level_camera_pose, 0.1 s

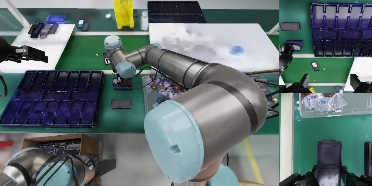R -113 676 440, 0 100 0, -1 0 -100, 52. L -367 326 299, -1 87 49, -100 0 -1, 88. Camera 762, 0 89 46, 100 0 0
R472669360500600500499500400052 L408582325499587549400500499088

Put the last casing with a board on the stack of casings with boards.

R471671360500600500499500400012
